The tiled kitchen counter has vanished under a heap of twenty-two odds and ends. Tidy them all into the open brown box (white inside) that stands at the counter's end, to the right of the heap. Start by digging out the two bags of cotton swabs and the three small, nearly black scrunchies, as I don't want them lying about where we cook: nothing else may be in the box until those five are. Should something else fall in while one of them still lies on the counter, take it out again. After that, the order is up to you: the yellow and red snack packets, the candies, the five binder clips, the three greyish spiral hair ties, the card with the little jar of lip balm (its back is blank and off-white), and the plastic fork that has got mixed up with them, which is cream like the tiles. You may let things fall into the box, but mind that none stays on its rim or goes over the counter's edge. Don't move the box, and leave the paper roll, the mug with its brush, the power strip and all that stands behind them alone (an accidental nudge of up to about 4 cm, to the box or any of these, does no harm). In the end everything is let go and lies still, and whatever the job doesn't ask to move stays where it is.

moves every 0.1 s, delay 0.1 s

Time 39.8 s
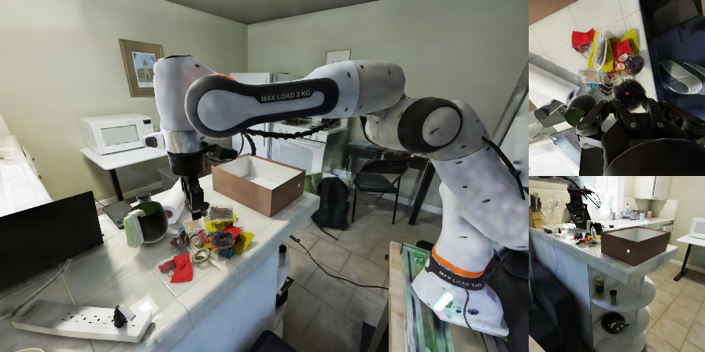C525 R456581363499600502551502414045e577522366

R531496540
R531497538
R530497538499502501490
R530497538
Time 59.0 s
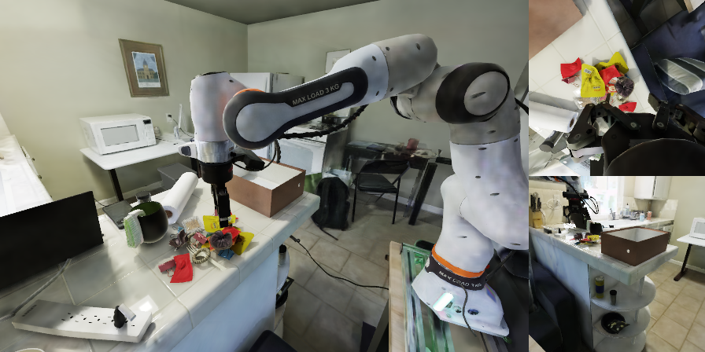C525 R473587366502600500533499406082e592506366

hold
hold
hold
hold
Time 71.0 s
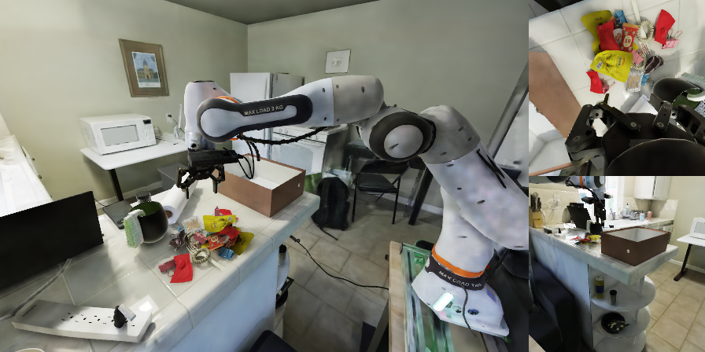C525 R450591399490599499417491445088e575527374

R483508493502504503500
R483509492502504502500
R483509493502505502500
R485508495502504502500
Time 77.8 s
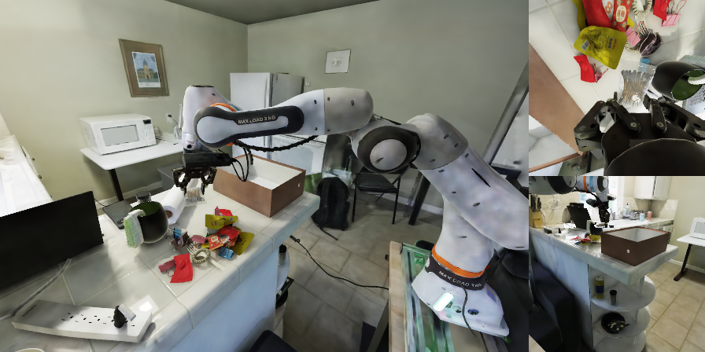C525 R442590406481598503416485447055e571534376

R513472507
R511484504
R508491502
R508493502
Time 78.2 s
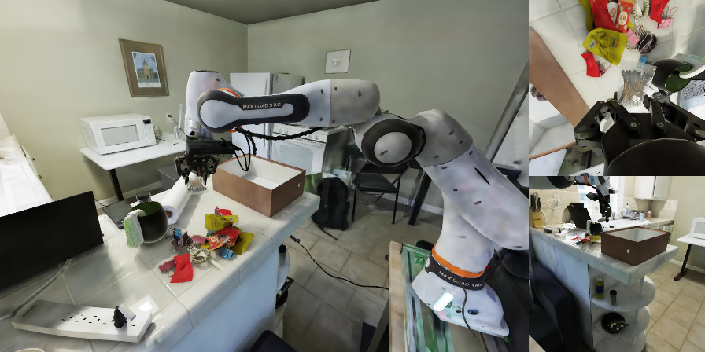C525 R444583408481598503417485446055e573530377

R507493502
R507493502
R506492501
R505493500
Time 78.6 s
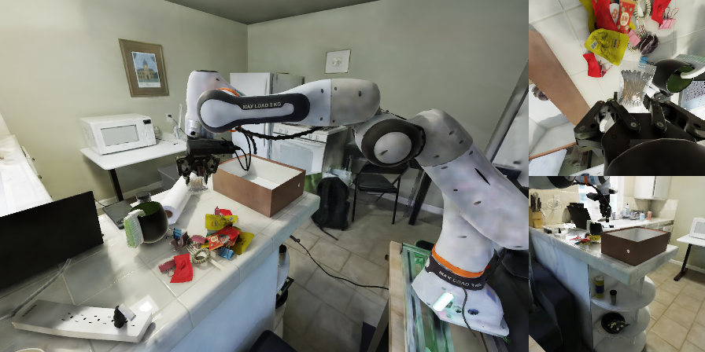C525 R445583408482598503417486446055e573530377

R503495500
R501498499
hold
R500502500
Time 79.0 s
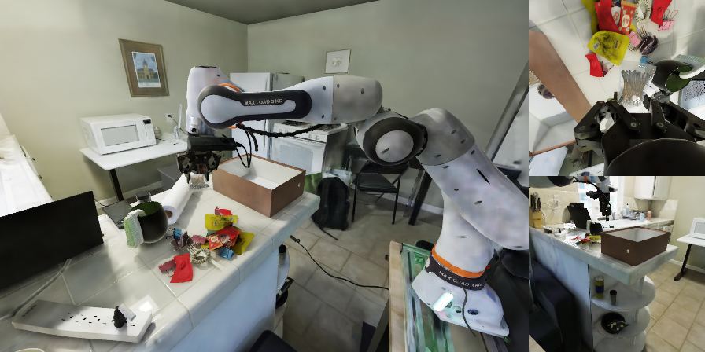C525 R446581408482598504417487446055e574529377

R500502501
R500502501
R500502501
R500502500
R500502500
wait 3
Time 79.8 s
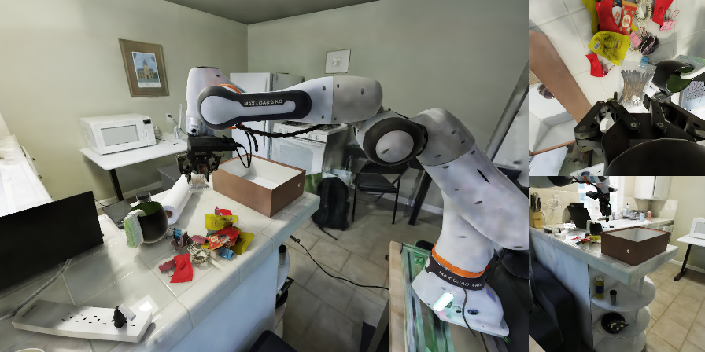C525 R446581408483598504417487446055e574529377

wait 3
R505496510500501501490
R511492521500502500490
R518487532499503499490
R523483539499504499490
R527483540498503498490
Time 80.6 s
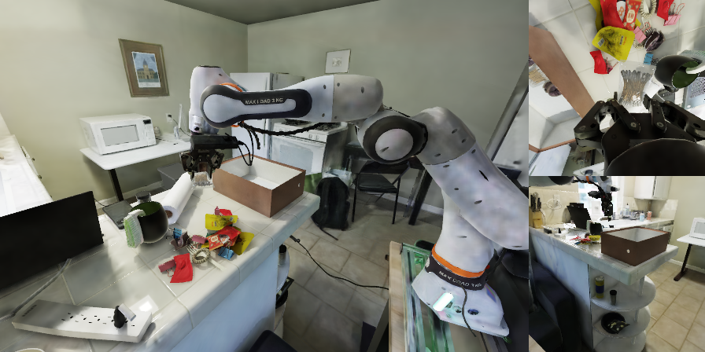C525 R448580414483598505415488448055e575528378

R530483538498503497490
R531486536497503497490
R530488535497503497490
R530492535497503496490
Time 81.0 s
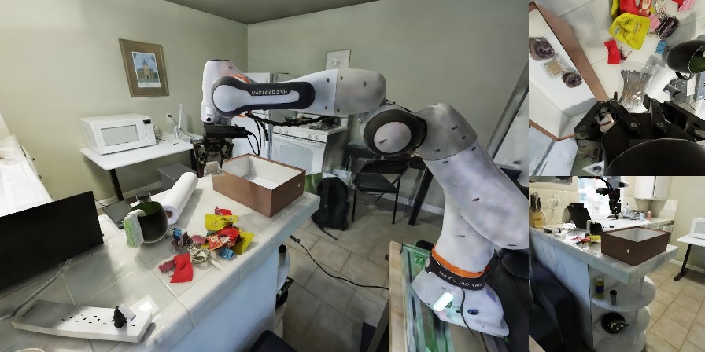C525 R456575428485599507413490452055e578526382

R530495534496504496490
R529498534496504497490
R527500534496504497490
R527501534496503497490
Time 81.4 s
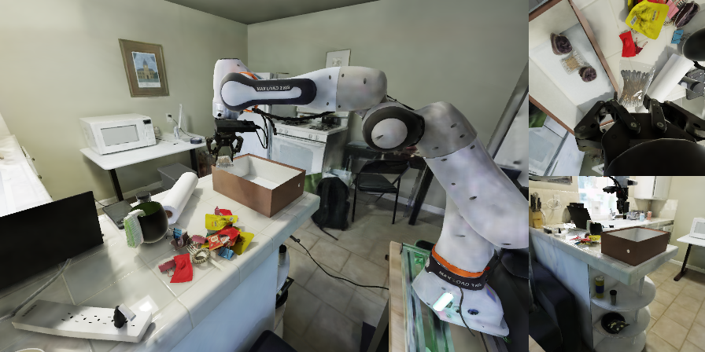C525 R464574440489599507410493457055e580524386

R527502534495503498490
R526504534495503498490
R526506534495503498490
R525509534496503498490
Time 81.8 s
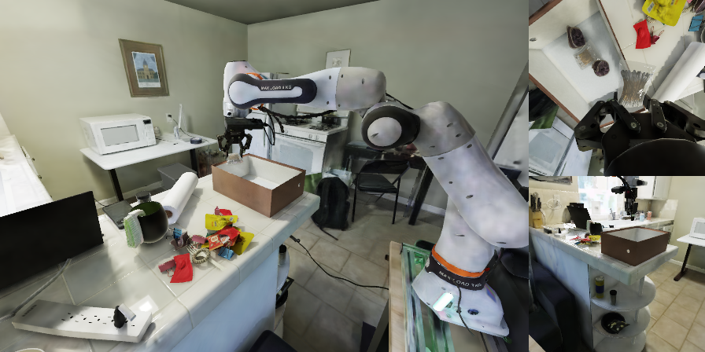C525 R473575453492600506408496461055e582524391

R523512533496503499490
R519514529496502499528
R515514525496501500528
R508508515497500500528
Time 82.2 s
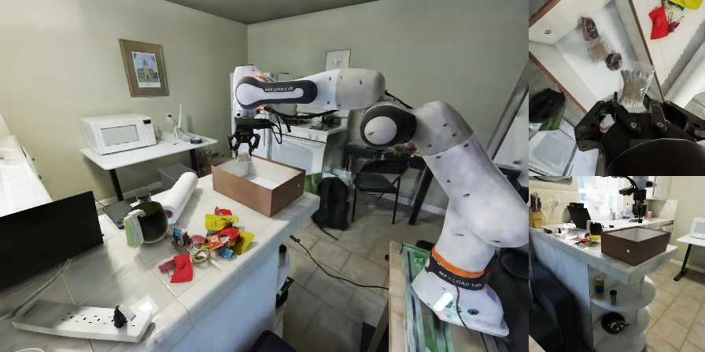C525 R481578464495600505406498465059e584524394

R502503506497500501520
R497499500497499501511
R495498497497499501500
R491498487497499501500
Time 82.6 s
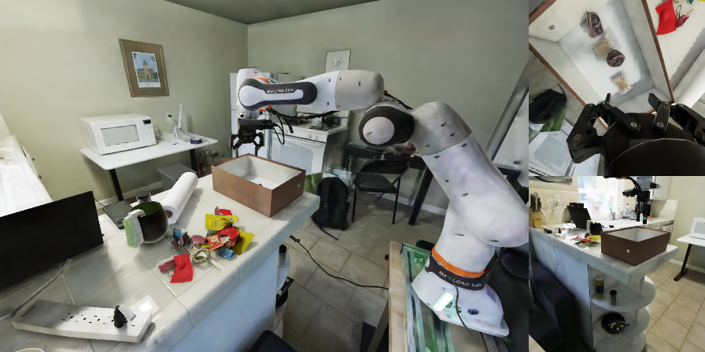C525 R484579467496600505406498466083e584525396

R486499477497500502500
R481500464497501502500
R479500455497502502500
R484500464498502502500
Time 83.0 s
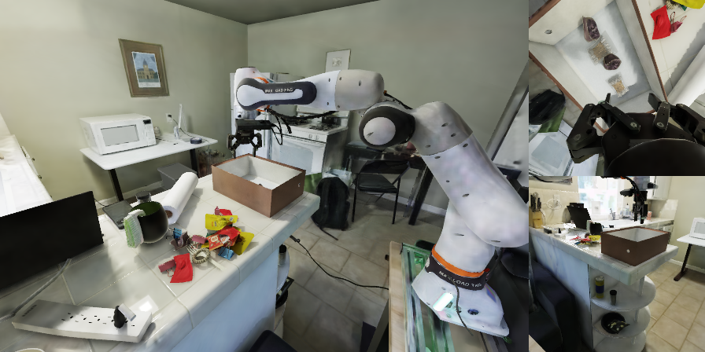C525 R481579462496600504406498465083e584525394

R485499463498503502500
R485498462498504503500
R489498472498504503500
R487499467498504503500
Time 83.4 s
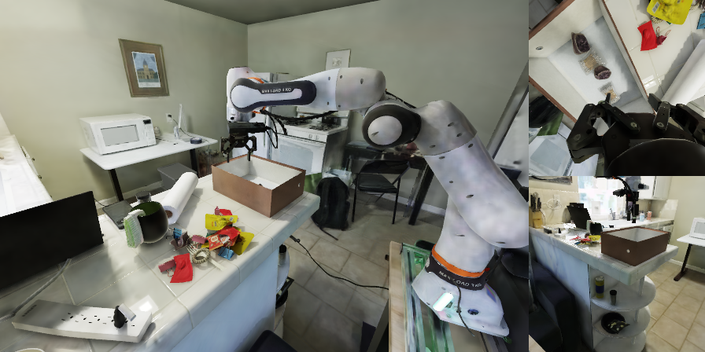C525 R476580451496600503406497466083e583523390

R486500463498504503500
R488500470498504503500
R486500465498504503500
R485500462498504503500
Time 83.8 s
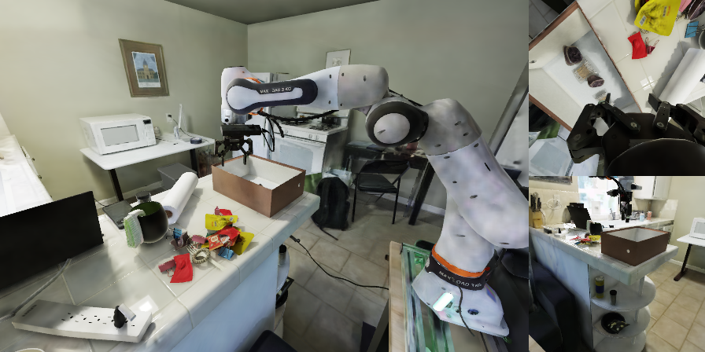C525 R472580442495600503405496468083e582521386

R488500470498504502500
R487501466498504502500
R485502463498505503500
R482503458498505503500
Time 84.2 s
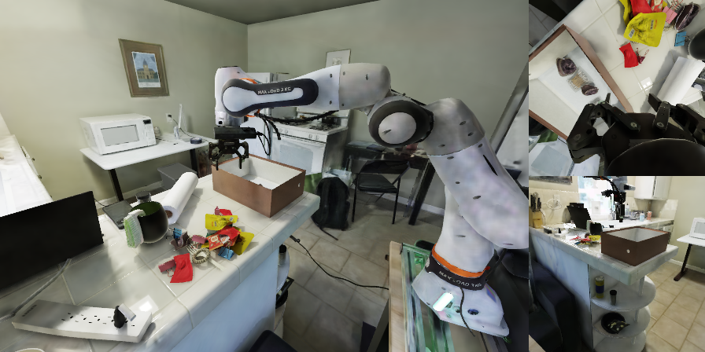C525 R468581432495600502405496470083e581521383

R481504454498505503500
R486502466498504503500
R486503466499504503500
R485504465498505503500
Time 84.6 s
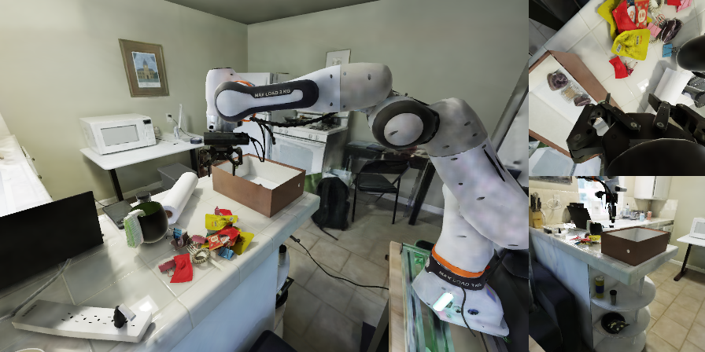C525 R463582421494600501404495473083e580520379

R488503473498504502500
R486504468498504502500
R483506465499505503500
R480509460499505503500
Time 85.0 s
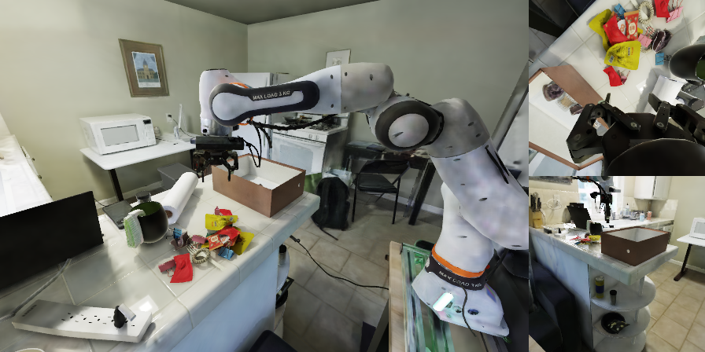C525 R461583413493600501403494475083e580520377

R478511455499505503500
R482509468499504502500
R481510469499504502500
R479511469499505503500
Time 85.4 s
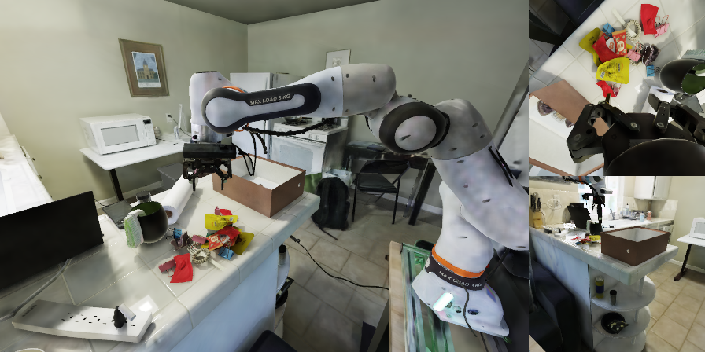C525 R457586399493600500403493478083e578521372

R480508477499504503500
R478509472499504503500
R476509469499504503500
R477506475500504503500
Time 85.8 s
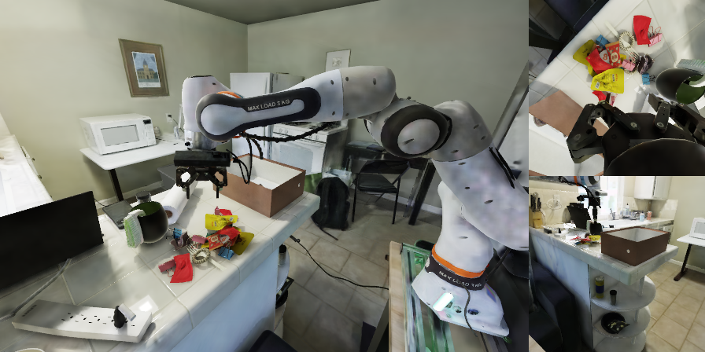C525 R454588391492600500402493481083e577522369

R476506475500504503500
R477506477500503503500
R478506479499503503500
R479506481499503503500
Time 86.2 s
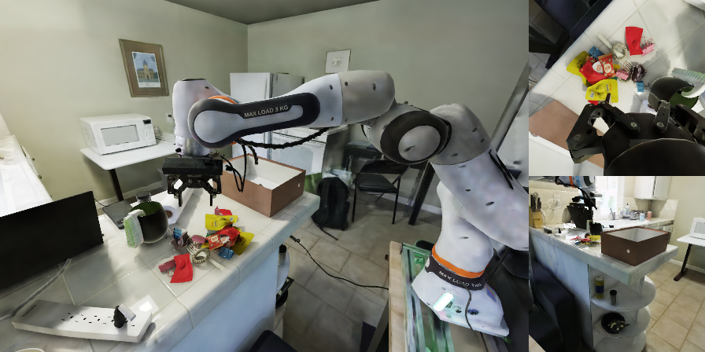C525 R451590383492600500402492482083e575525367

R481505484499503503500
R482504487500503503500
R483503489500503502500
R483502490500503502500
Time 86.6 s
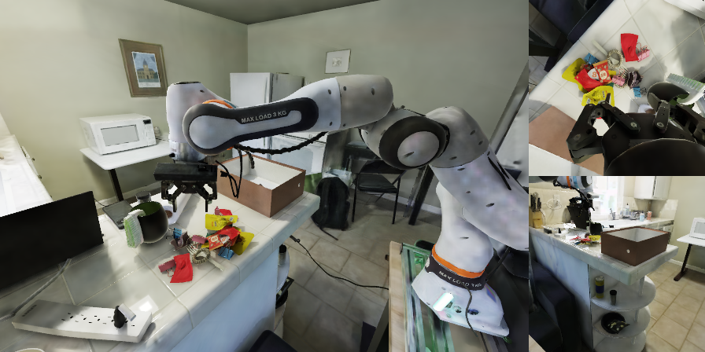C525 R449592378491600500402491483083e573527365

R484502490499502502500
R486503490
R488503491
R490502493
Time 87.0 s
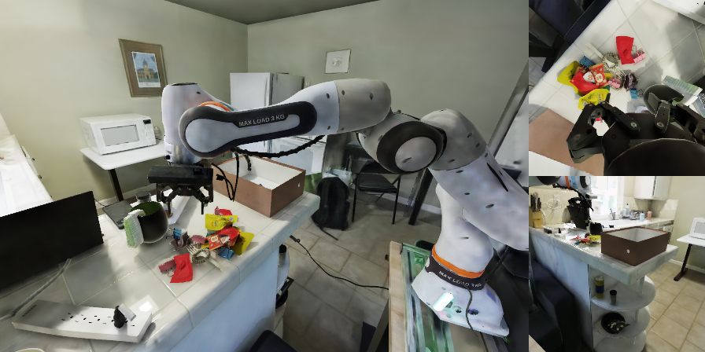C525 R446592376490599500402490484083e572529365

R492501495
R493500497
R494500497
R494499498
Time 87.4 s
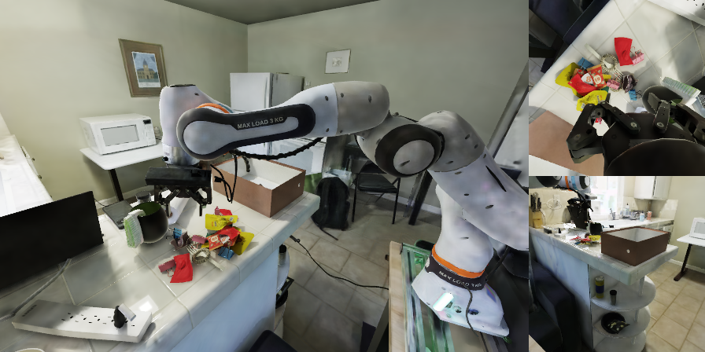C525 R445593375490599500402490484083e571530364

R495497499
R496495500
R498495501
R499496501
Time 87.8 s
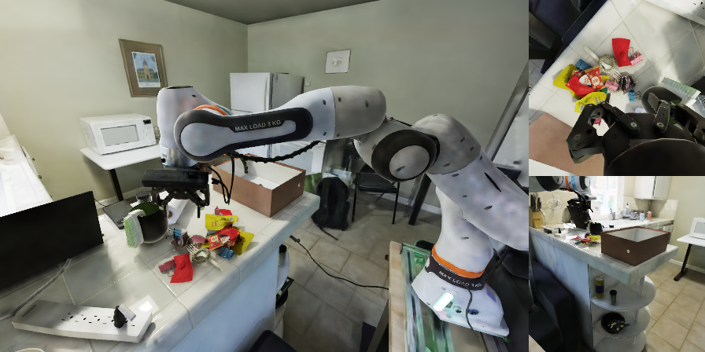C525 R444593374490599500402490485083e570533364

R500498500
hold
hold
hold
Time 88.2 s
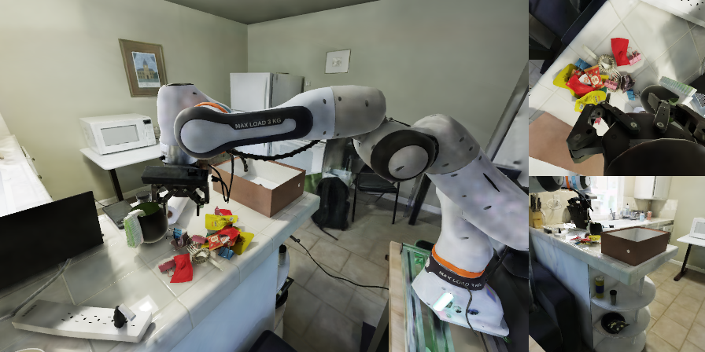C525 R444592374489599499402489486083e570533365

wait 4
R500503499501492500494
R499507499502484500494
R499509499503477500500
R498511500503473500500
R497511500503472500500
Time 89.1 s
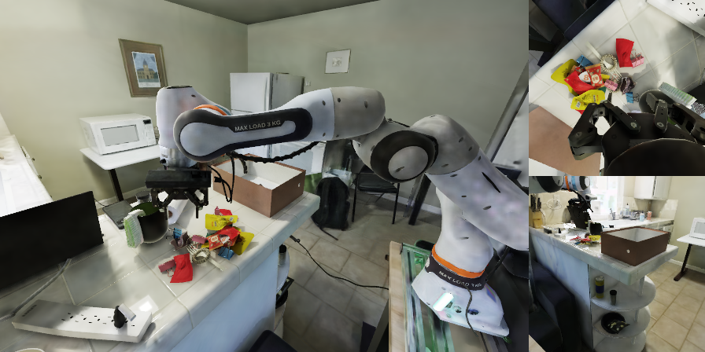C525 R444594373490600499404490472077e570534365

R497510501503471501500
R496509502503471501500
R495509502503471502500
R494509501504470502500
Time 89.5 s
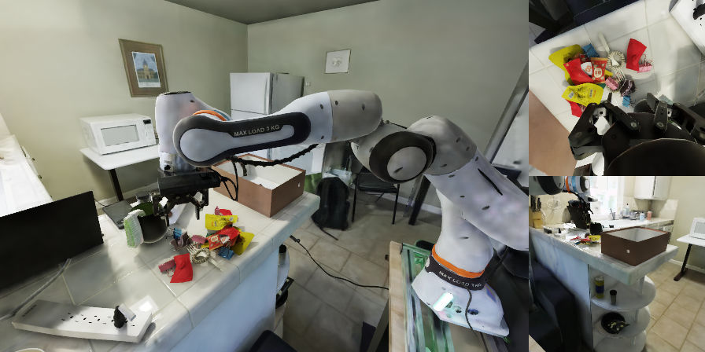C525 R444597373492600499416493447077e569535365

R494509501504470502500
R494509501504470502500
R494510501504470502500
R494510501503471502500
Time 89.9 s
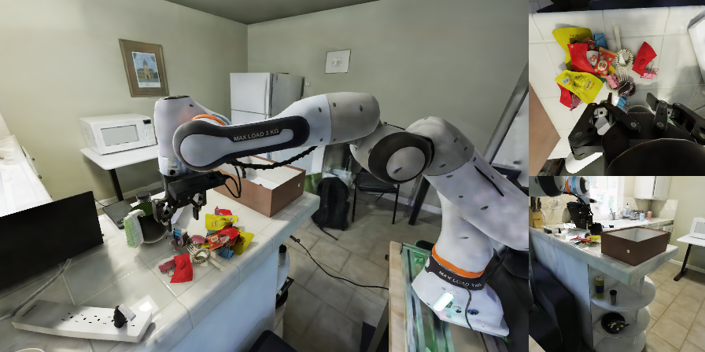C525 R444599373493600500434495425077e569536365

R494510502503471502500
R494510502503470502500
R494510502504470502500
R494511501504470502500
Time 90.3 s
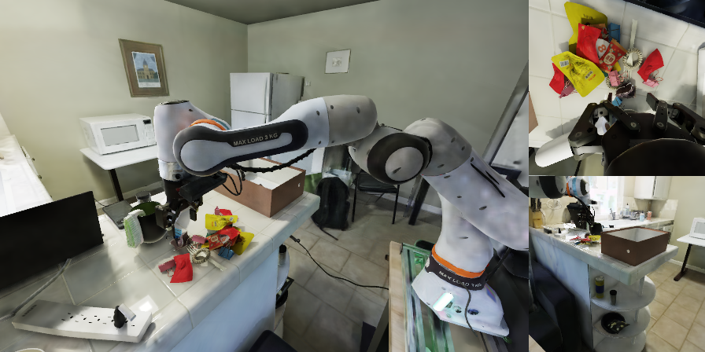C525 R443601373493600500457497410077e568537366

R494511501503470502500
R494516501503473502500
R494521501502476503500
R494527502502483503500
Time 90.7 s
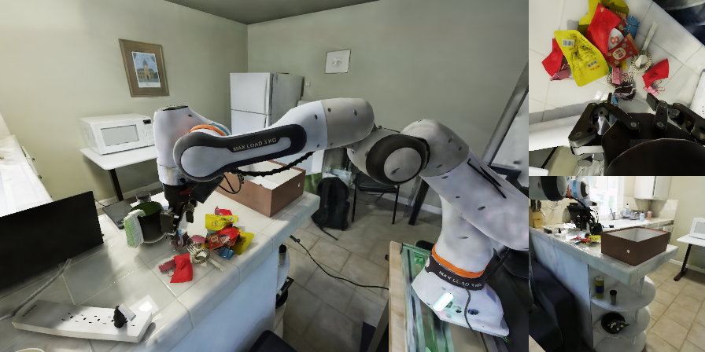C525 R443605372493600500483499402077e568538366

R495532501501489502500
R496529501501494502500
R496525501501496502500
R496516502501496502460
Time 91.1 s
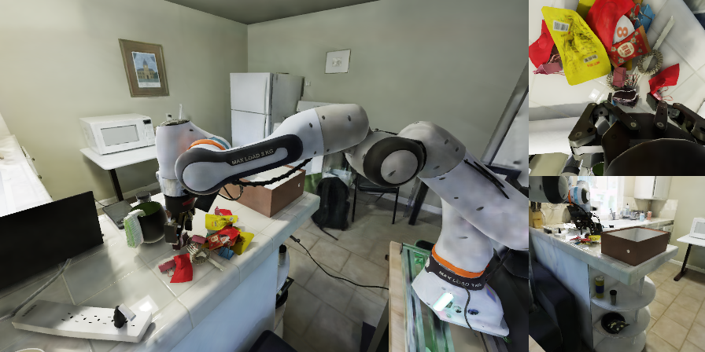C525 R442613372493600500492499400077e567540367

R497509502501497502460
R497503502501497503460
R497501502501497503460
R498501502501497503460
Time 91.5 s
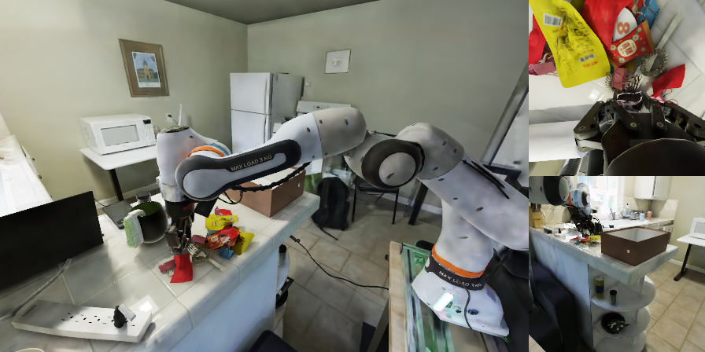C525 R442616372493600500492499400056e567541367

R499501502501497502460
R500501502501498501460
R502501501501498500460
R502501501
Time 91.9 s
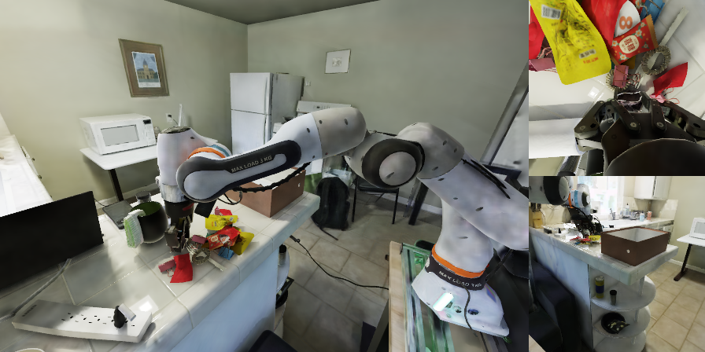C525 R440616373491600500494500400055e567540367

R503500501
R503492501
R503485500
R503470500
